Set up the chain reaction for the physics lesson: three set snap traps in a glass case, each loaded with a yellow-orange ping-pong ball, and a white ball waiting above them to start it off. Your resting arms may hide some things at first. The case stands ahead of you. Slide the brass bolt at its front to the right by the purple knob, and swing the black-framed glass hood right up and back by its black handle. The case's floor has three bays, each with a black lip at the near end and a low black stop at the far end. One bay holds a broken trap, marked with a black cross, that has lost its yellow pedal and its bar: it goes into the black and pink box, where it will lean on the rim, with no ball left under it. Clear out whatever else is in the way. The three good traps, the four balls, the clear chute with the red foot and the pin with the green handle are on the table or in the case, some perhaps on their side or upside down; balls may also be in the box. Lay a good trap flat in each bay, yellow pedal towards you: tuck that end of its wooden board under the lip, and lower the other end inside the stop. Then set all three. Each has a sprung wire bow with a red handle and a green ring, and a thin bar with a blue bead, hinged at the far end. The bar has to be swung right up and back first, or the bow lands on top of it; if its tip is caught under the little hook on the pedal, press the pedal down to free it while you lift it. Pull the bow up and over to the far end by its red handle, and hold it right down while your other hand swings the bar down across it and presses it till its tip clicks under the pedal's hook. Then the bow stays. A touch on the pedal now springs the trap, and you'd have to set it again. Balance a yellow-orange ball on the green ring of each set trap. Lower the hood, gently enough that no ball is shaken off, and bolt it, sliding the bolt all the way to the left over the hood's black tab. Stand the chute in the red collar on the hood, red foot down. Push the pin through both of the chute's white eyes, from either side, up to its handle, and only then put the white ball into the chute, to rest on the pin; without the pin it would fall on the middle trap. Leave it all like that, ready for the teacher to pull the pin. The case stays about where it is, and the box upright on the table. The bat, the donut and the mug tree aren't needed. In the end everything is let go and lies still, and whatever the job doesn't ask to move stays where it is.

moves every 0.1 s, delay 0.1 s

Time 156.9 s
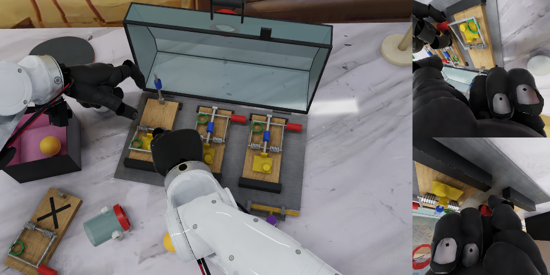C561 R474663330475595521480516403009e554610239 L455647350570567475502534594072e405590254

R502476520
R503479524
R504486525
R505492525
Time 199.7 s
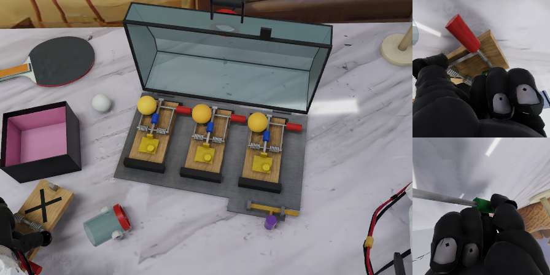C561 R611660328498585553400501496015e563615214 L413652290514593534409499541062e424605177

R468486489501487499490 L497458513500505503490
R468487489501487499490 L495457514499506504490
R466489489501487500490 L494460517498507506490
R466490488501487500490 L493462520498508507490
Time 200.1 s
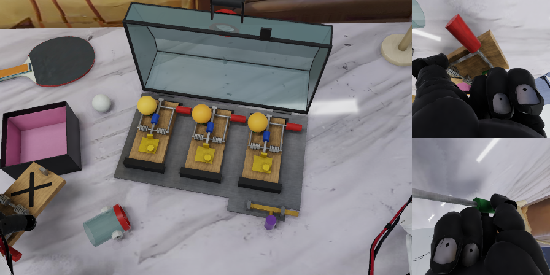C561 R598657323489585552402500478015e565615202 L411639293513595528413497548062e419606183

R466491488501487500490 L493463520498509506490
R466493488501487500490 L492469521498509506490
R465494488502487500490 L492476521498509507490
R464495487501487500490 L492481521497509507490
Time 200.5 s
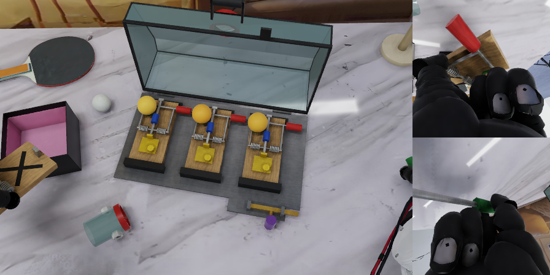C561 R584655318479584549408500461015e567613193 L409628300508598520420494560062e410607194

R464496487501488500490 L493486521497509507490
R464496488501488500490 L493489521497509507490
R465496488501488500490 L493491520496510507490
R465495488502488500490 L493492520496510507490
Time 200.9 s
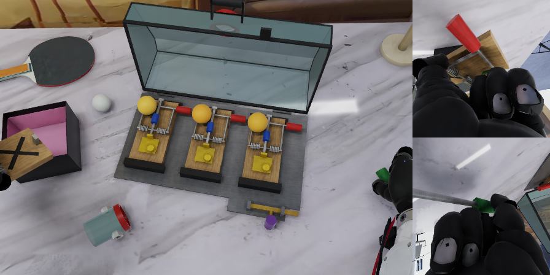C561 R570655313471584545416500446015e568610186 L406624307500599513429491570062e404606204

R465495488502488500490 L492493521496509507490
R464496487501487500490 L493495520496509506490
R465496488501487500490 L493495520496509506490
R465496488501488500490 L493495521496509507490
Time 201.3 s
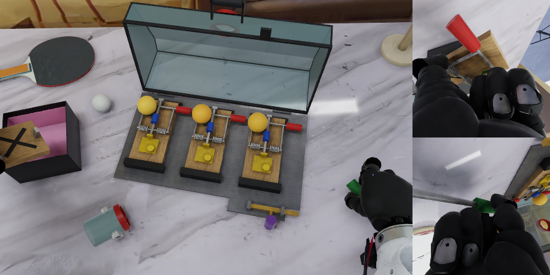C561 R556655308464584540426500432015e570608181 L403624314493600505440491580062e399603213

R464495488501488500490 L493495521496509507490
R463495488502488500490 L494496521496510506490
R464495488502488500490 L493498521497510506490
R464496488501487501490 L493498520497509507490
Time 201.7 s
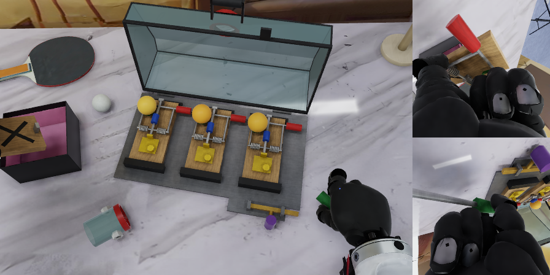C561 R542655302458584534439501421015e572606179 L401624322484599499453493588062e396600220

R464495488501487501490 L494501518496509507490
R465496488501488500490 L495503519496510506490
R464496488501488500490 L495505518495510506490
R464498488501487500490 L494507518495509506490
